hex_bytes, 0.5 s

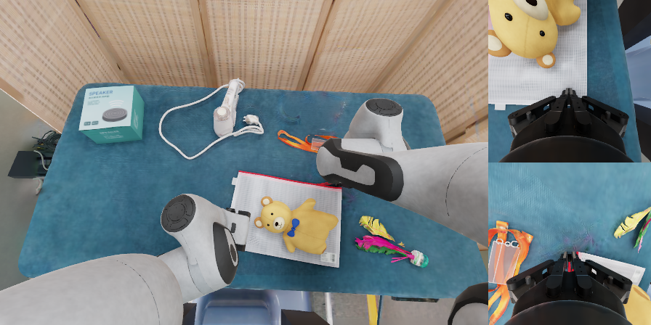R 314 726 223, 7 98 -19, 11 -19 -97, 9. L -27 729 57, 27 96 -3, -17 2 -99, 1. Camera 754, 0 93 36, 100 0 0

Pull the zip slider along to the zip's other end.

3736A177F800800800FF08037FE7F68057FF7F4FEB
